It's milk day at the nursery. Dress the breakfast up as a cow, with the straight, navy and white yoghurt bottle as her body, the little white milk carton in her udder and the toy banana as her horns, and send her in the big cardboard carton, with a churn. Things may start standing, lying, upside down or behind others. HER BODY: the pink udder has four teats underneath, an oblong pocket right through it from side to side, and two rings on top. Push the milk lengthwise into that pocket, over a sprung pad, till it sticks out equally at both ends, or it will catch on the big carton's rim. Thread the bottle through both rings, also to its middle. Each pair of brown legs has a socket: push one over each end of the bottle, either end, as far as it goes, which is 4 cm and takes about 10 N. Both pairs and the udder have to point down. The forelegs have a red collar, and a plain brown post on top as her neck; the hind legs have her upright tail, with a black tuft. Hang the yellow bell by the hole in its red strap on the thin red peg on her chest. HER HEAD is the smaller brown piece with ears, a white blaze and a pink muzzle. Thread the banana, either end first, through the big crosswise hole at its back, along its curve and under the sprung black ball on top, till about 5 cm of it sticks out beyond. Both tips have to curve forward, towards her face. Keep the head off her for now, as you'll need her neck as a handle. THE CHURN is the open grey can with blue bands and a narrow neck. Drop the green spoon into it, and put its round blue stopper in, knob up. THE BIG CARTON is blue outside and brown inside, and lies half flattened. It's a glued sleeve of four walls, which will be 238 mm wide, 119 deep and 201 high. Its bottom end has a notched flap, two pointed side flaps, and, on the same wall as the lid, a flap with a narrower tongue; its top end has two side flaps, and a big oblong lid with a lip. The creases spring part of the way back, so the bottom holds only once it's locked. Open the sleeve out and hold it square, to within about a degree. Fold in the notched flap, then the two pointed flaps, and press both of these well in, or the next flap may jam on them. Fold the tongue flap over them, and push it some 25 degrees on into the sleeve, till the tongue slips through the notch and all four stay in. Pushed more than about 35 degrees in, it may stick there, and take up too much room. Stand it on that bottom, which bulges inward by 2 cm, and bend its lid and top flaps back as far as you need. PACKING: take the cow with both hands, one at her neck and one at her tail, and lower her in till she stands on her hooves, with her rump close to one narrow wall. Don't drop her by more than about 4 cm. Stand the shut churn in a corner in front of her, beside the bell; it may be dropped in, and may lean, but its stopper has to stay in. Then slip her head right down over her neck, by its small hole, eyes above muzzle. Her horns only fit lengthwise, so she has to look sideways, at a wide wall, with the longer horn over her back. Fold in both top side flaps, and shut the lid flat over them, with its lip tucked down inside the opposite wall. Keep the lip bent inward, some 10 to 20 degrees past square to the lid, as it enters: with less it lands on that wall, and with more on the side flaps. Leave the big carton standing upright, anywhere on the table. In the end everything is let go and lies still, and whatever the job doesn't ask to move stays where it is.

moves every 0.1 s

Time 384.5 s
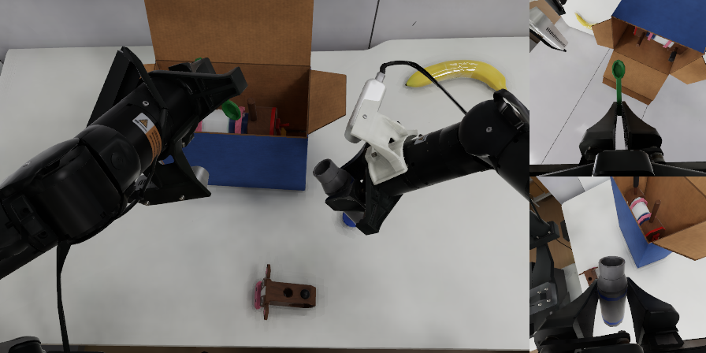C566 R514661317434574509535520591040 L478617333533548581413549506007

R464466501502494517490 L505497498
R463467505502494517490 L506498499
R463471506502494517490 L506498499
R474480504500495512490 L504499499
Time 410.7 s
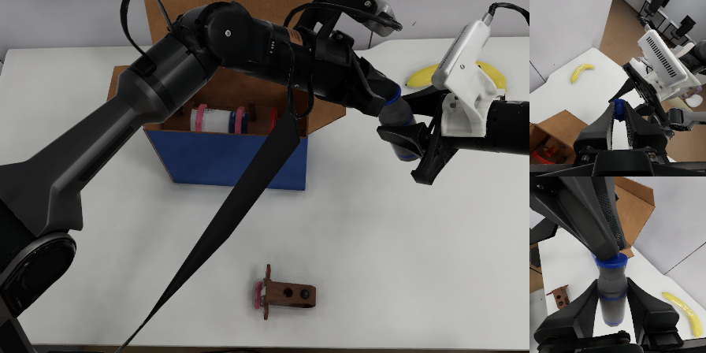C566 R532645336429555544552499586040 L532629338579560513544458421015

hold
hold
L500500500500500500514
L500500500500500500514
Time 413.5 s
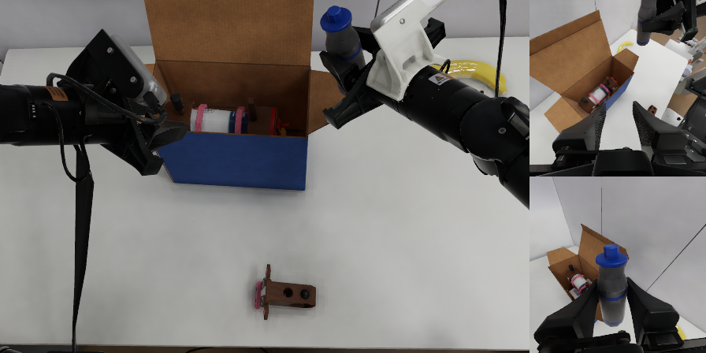C566 R515627351445535576578486562040 L468630330557572540564492424044

R500502514503509501490 L471503497508495505500
R518491524508516500490 L484502501505497503500
R522489523508515499490 L492501504503498502500
R503490512506512503490 L495501504503498501500
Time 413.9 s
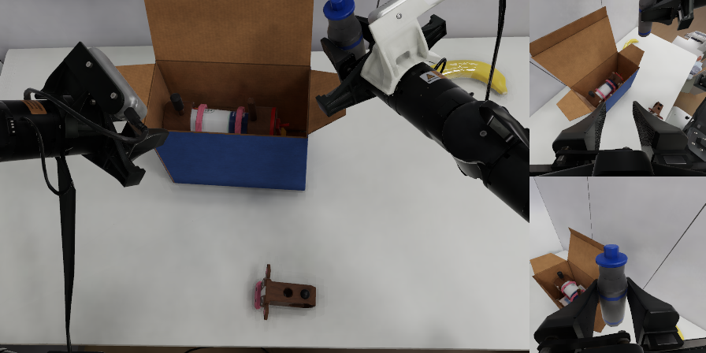C566 R516626356454530583584486552040 L462631329553572545566498425044

R481493500504508507490 L495501503503498501500
R473500498503509509490 L495501503503498501500
R476507500503513509490 L496501503
R480516500504515507490 L496501504
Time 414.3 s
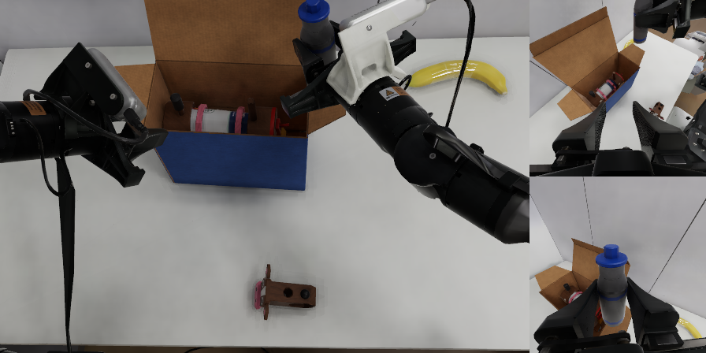C566 R507626354459524588590494544040 L462631329552572546567499425044

R482522498505516505490 L496501504
R490518499504512503490 L496501503
R493517497504510501490 L496501503
R494516495504508500490 L496501503
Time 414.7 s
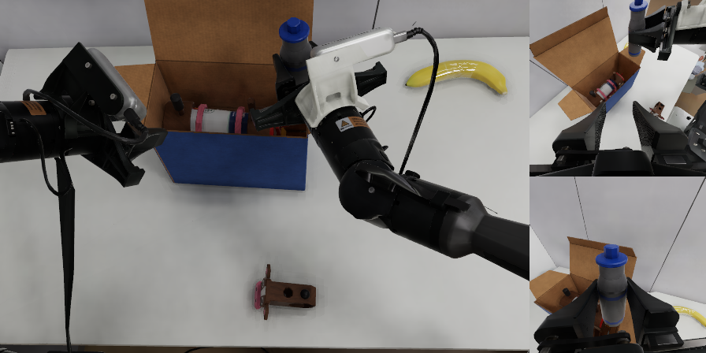C566 R502633352469521593595498533040 L461631329552572546567499426044

R495517494504508500490 L496501503
R497514495504506499490 L496501503
R500512498503505499490 L496501503
R502511499503504499490 L498500502
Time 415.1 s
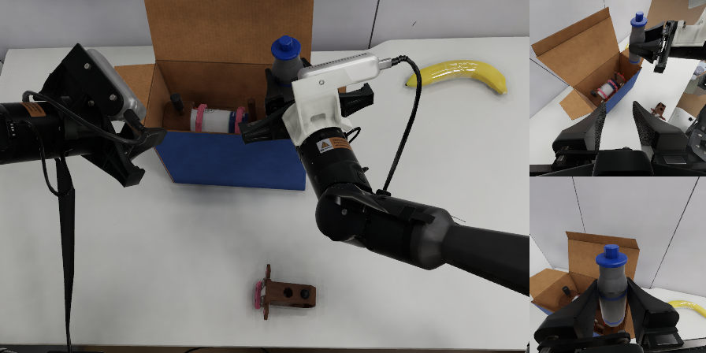C566 R500638351473520594596499528040 L461631329552571547568500426044

R502511500503503498490
R502508500504503498490
R502507500504502498490
R501506500504501497490
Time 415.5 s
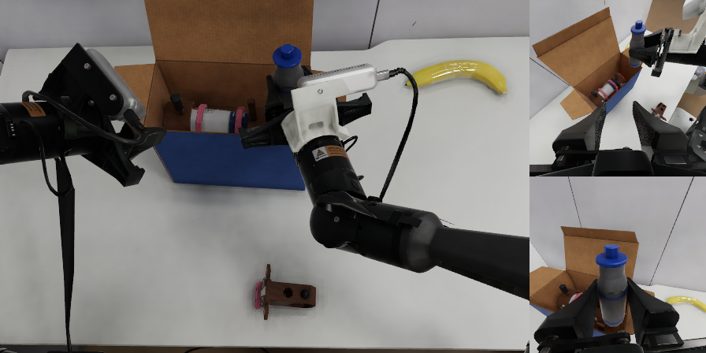C566 R500641350476520595597500525040 L461631329551571548568500426044

R501506501504500497490
R501506501504500497490
R501503501504500497490
R502501501504500497490
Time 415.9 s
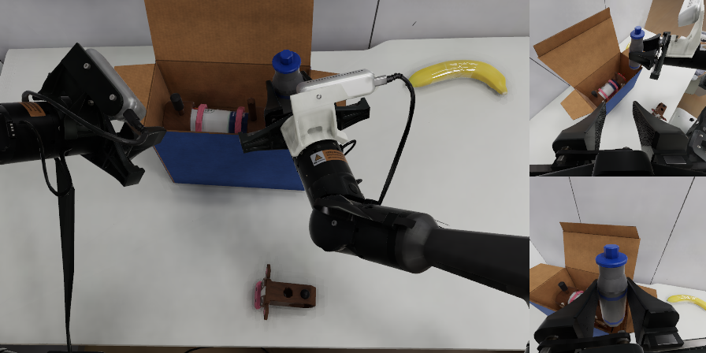C566 R500644350475521595597500525040 L461631330551571548568501426044

R503499501505500497490
R503498502505501497490
R503498502504501498490
R502498502504501498490
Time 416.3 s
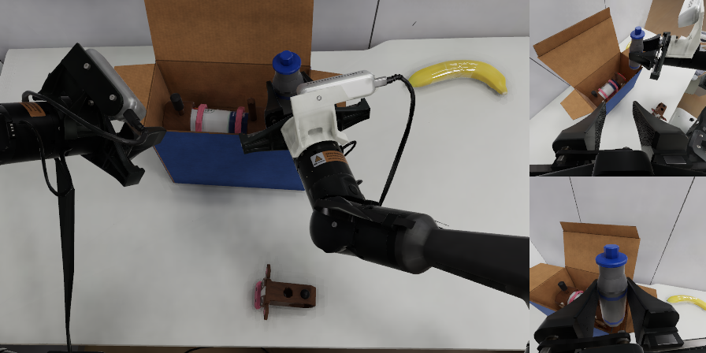C566 R500644350475520595597500525040 L461631330551571548568501426044

R502498502504501498490
R502498502504501497490
R502497502504500497490
R502497502504500497490
R502497502504500497490
R502497501504500497490
R502497501504500497490
R501498501505501498490
R501500500506502498490
R501501499506502499490
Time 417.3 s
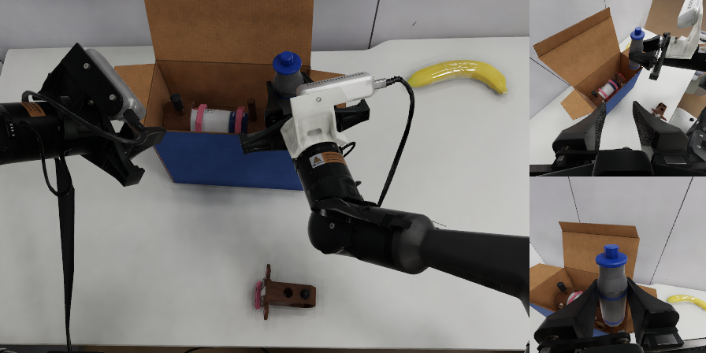C566 R500644350476519595597500524040 L461631330551571548568501426044

R500502499507502499490
R500503499506502499490
R500504499506501498490
R501506499505501498490
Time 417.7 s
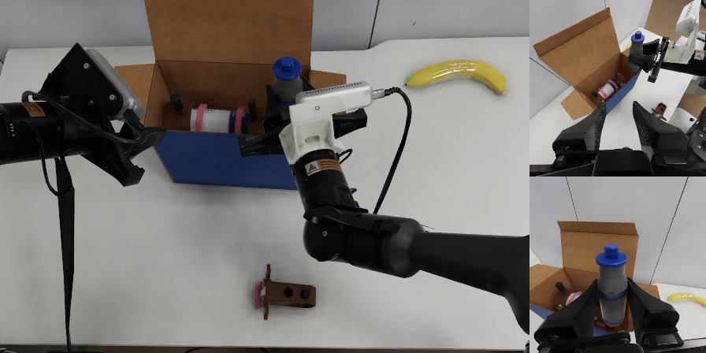C566 R500646350478517596597501522040 L461631330551571548568501426044

R501508500505500498490
R500511500505500498490
R500513500504500498490
R501508500504500498490
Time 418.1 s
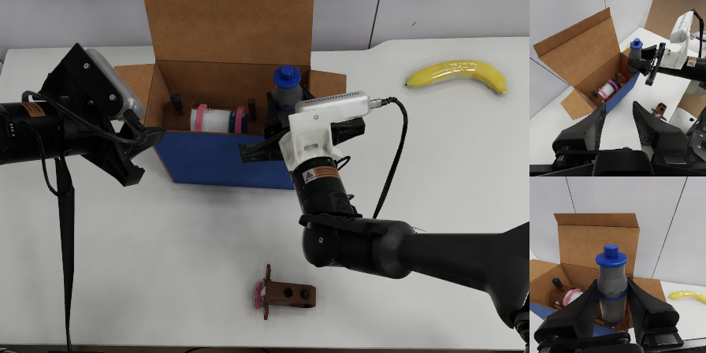C566 R500651350478517596598501522040 L461631330551571548568501426044

R501507500504500497490
R501506500505499497490
R501506500505499498490
R501504500505499498490
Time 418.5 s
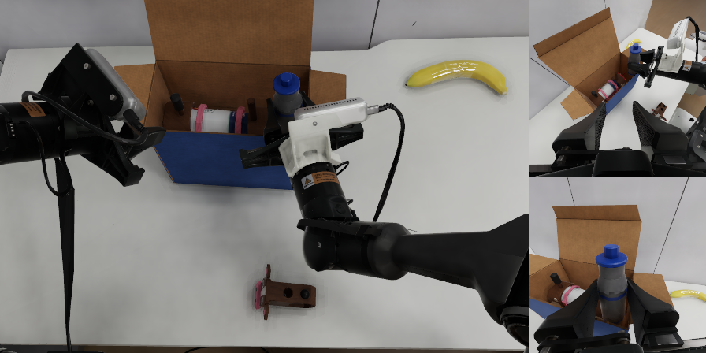C566 R499654349478517596597500522040 L461631330551571548568501426044

R501503501505500498490
R501504501505500498490
R502502501504500498490
R502503501504500498490
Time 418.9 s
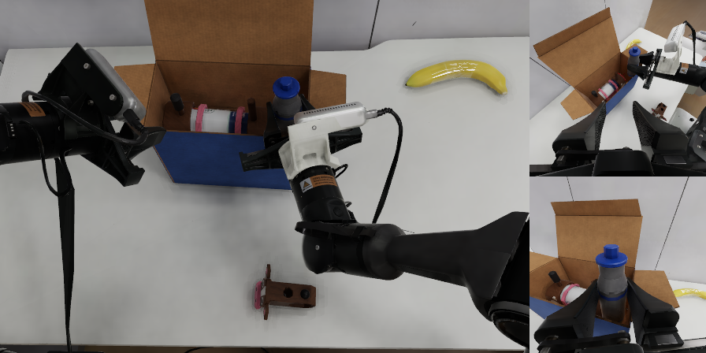C566 R499656349478517596598500522040 L461631330551571548568501426044

R502503501504500498490
R502502501505500497490
R502500500505500498490
R502497500505499498490
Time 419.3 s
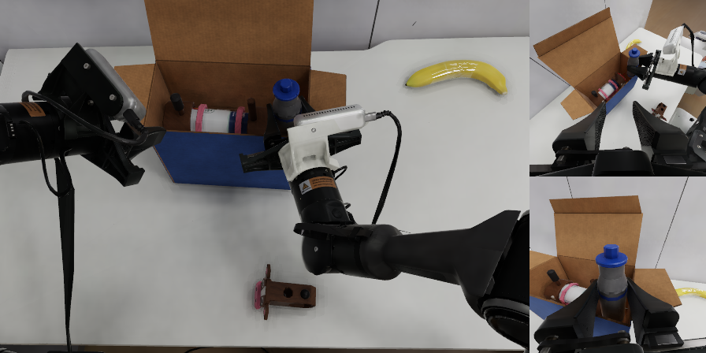C566 R499657349478517596598500522040 L461631330551571548568501426044

R502497500504499498490
R502498501504500498490
R501498500504500498490
R501497500504500498490
R502497501504500498490
R502497501504500498490
R502498501504500498490
R502498501504500498490
R502497501504500498490
R502497501504500498490
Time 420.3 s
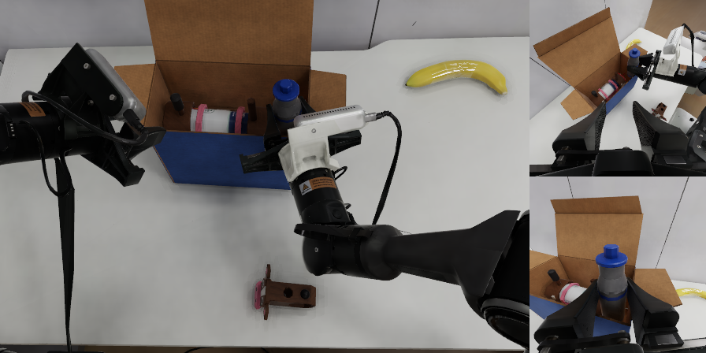C566 R499657349478516596597500522040 L461631330551571548568501426044

R502498501504500498514
R502498501504500498512
R502498501503500498508
R502499500503500498500
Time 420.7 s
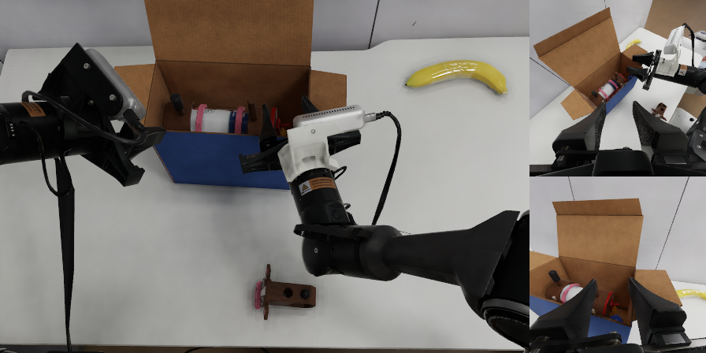C566 R499657349478515596597500523051 L461631330551571548568501426044

R502500500503500498500
R502500501503500498500
R504494495503500498500
R506489488502500498500
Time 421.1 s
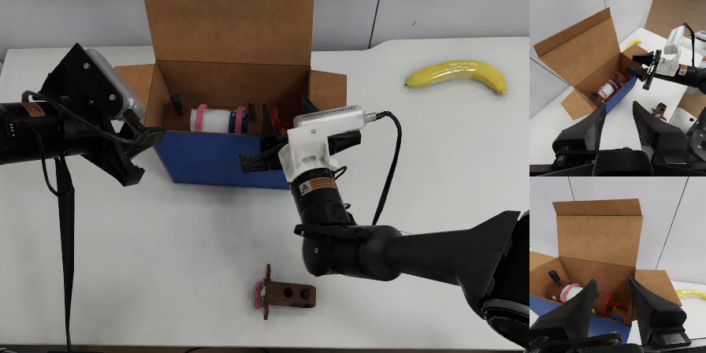C566 R499657349478515596597500522051 L461631330551571548568501426044

R508483482502500498500
R509480478502500497500
R511477477502500497500
R513475477502501497500
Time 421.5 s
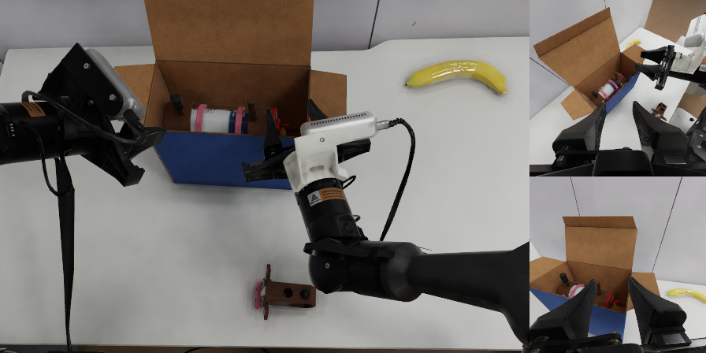C566 R501650343478515596597501522051 L461631330551571548568501426044

R519477494501503498500
R525480512501505499500
R525485520500505499500
R525486526500505499500
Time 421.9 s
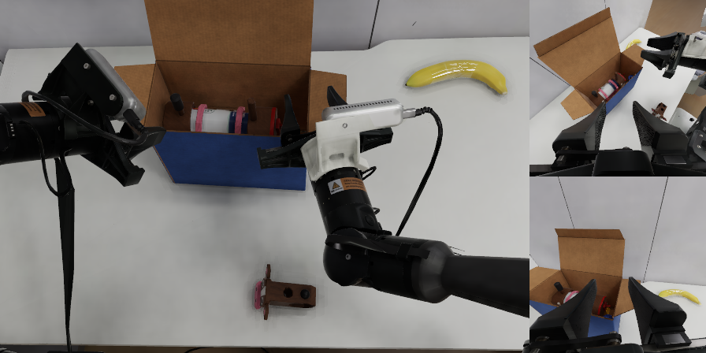C566 R508642344482515597598503517051 L461631330551571548568501426044

R525486529500504499500
R527485532500504499500
R517489522
R516489522501501496500
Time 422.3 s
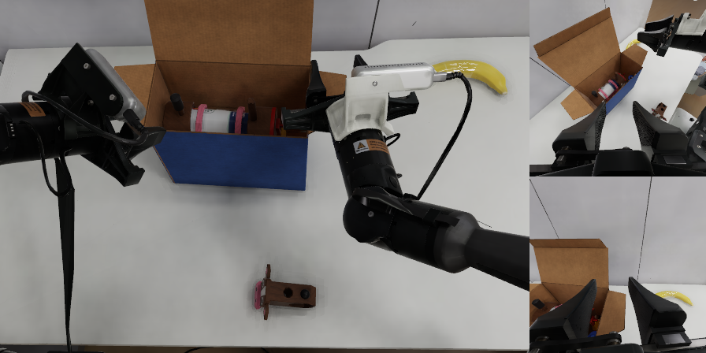C566 R516638354488517598599505511051 L461631330551571548568501426044

R519489525501501495500
R524486531501501494500
R517489522501500495500
R517491522501499494500 L508512496498504502500
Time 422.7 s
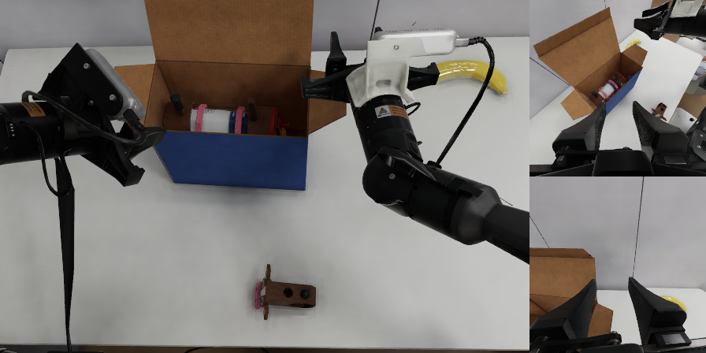C566 R523635362490518598600504509051 L461631329551571548568501426044

R520493526500499493500 L516523491496508504500
R525492532500500491500 L522532488495511506500
R528494534499499489500 L525537487494512508500
R527500535498498487500 L525538486494512508500
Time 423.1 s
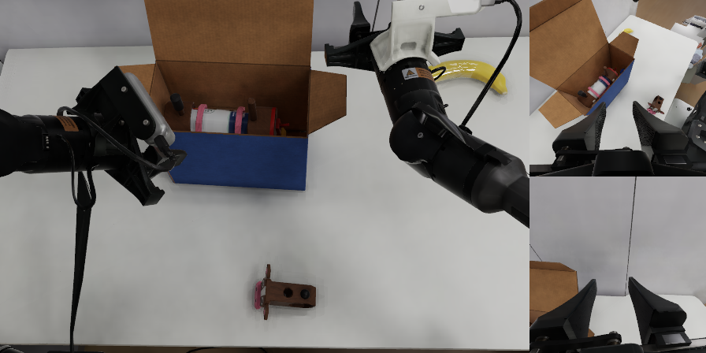C566 R532631372492520598600499509051 L467640325551577539559501419044

R526505535496497486500 L525537486495511508500
R526511534495496485500 L525536484495511508500
R527514534494495485500 L525536483495511508500
R528516533494494484500 L524536482495511508500
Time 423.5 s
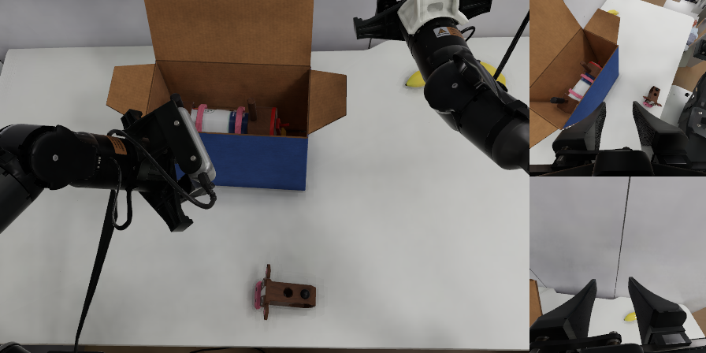C566 R541633383491526596599489512051 L475652319549583528547503412044

R528520531494495484500 L521532483496510507500
R529524528494496484500 L518528485497509506500
R522522520495497487500 L512520489498506504500
R523522520495497487500 L512519489498506504500
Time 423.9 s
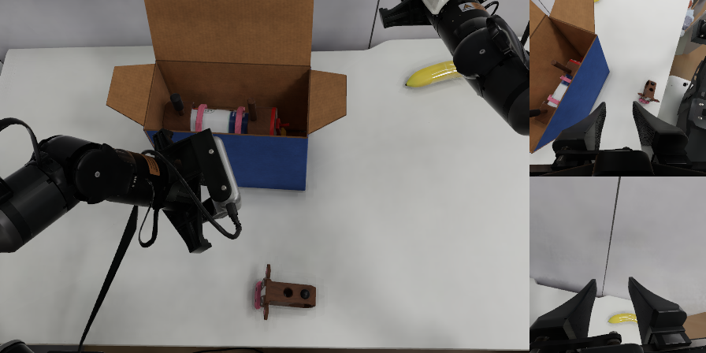C566 R550638391491533594596478517051 L480660314546586522538503407044

R525523522495497486500 L513521488497507505500
R522520519496498488500 L512518489497506504500
R506521507494494492500 L514523485497507505500
R490522496492491497500 L517529481497509506500
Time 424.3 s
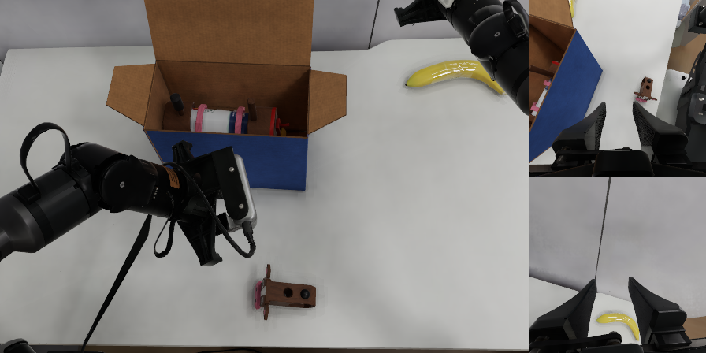C566 R554643395490539592593471522051 L484666310544589516530503405044

R481524490490489500500 L519534477497511507500
R499518499493492497500 L519535475498512508500
R519512510496497493500 L518535474498512508500
R534506517499500491500 L518534474498511508500
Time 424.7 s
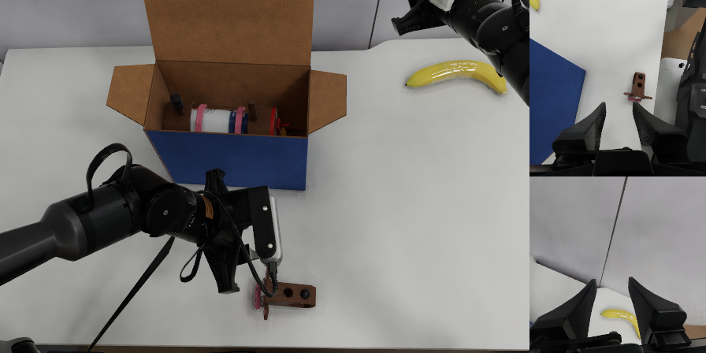C566 R552646395482545588591473532051 L489675303539592510518503402044

R537516518497498490500 L516533474498511507500
R535527516493495489500 L514533474498510507500
R531537513491492488500 L513531475499510506500
R530541509489491489500 L511527478499509506500
